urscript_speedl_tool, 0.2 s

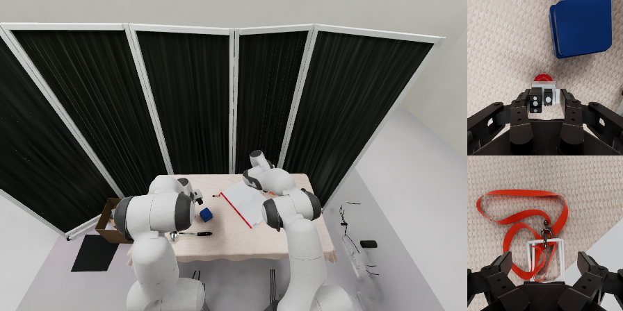R 244 1107 792, 30 95 -1, -6 1 -100, 83. L -241 1114 579, 0 100 0, 49 0 -87, 39. Camera 1158, 1 71 70, 100 -2 0

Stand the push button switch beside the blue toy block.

speedl(in_tool([0.002, -0.002, 0.056, 0.00, 0.00, 0.00]), a=5) # right
rq_move(4) # right
speedl(in_tool([-0.002, 0.003, -0.018, 0.00, 0.00, 0.00]), a=5) # left
rq_move(80) # left
